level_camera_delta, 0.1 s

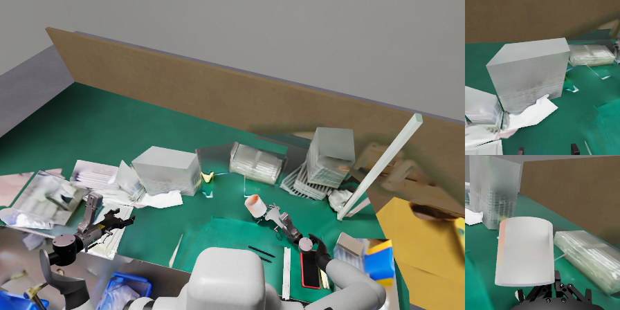R 170 1114 564, -64 2 77, 75 -23 62, 4. L -424 933 431, 34 58 74, 92 -3 -40, 71. Camera 1217, 1 78 62, 100 -1 0

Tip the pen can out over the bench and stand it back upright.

R496502497488499514496
